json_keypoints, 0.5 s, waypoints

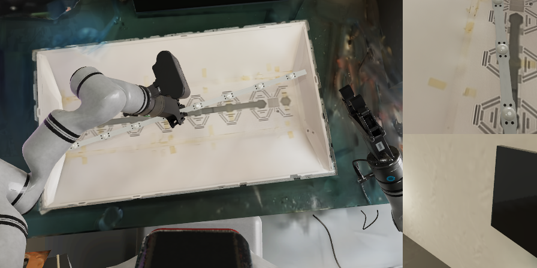R 313 -254 354, 62 58 54, 63 4 -77, 35. L 366 44 56, 12 -37 -92, -95 -30 -1, 14. Camera 158 -3 897, 17 0 -98, 0 -100 0
{"right": {"points": [239.5, -323.6, 289.2, 295.9, -255.6, 374.8, 330.7, -253.3, 332.5]}, "left": {"points": [351.5, 88.8, 166.3, 350.1, 38.8, 55.9, 382.4, 48.9, 56.2]}}

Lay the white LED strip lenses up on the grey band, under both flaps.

{"right": {"points": [239.5, -323.7, 289.3, 295.6, -255.6, 375.3, 331.1, -253.2, 332.0]}, "left": {"points": [350.1, 101.5, 166.3, 354.3, 56.4, 54.8, 373.4, 62.5, 54.8]}}
